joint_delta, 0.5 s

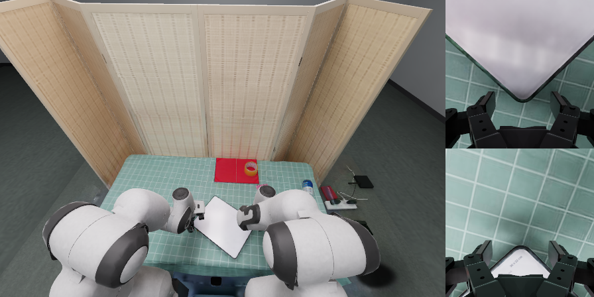R joints 1 -4 4 -165 4 161 33, 347 -214 64, 0 1 -100, -97 -25 0, 66. L joints -1 -6 -20 -169 -11 164 23, 315 143 64, 1 -2 -100, -98 -21 -1, 64. Camera -61 -51 1063, 69 4 -72, 7 -100 0

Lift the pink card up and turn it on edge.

R476485492552474432503512 L475332512506481317525516
